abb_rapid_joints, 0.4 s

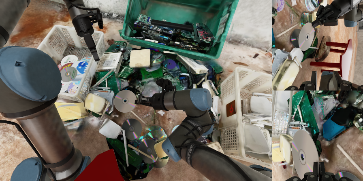R joints -38 -102 -130 5 113 55, 371 46 176, 9 73 -68, 15 -68 -72, 4. L joints -78 -123 -57 -149 71 78, 492 259 324, -72 -51 -47, -38 -27 88, 30. Camera 154 11 773, 42 8 -90, 19 -98 0
T_ROB_R: MoveAbsJ [-38.0,-101.7,-130.4,5.3,113.5,54.6], vmax, fine, tool0;
T_ROB_R: g_MoveTo 4.2;
T_ROB_L: MoveAbsJ [-78.5,-122.8,-57.4,-149.1,70.9,77.9], vmax, fine, tool0;
T_ROB_L: g_MoveTo 29.8;

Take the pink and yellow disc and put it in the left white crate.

T_ROB_R: MoveAbsJ [-38.6,-105.0,-126.7,10.7,115.9,53.9], vmax, fine, tool0;
T_ROB_R: g_MoveTo 0.0;
T_ROB_L: g_MoveTo 29.7;
